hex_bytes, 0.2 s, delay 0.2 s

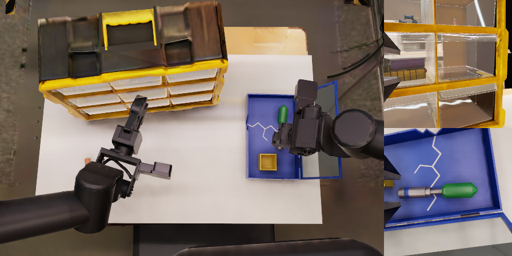R 250 905 128, 0 100 -1, 98 0 -17, 29. L -127 817 213, 28 14 95, -5 99 -14, 29. Camera 975, 0 98 18, 100 0 0

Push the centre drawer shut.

800800800800800800B727F77FE80D800800800B96
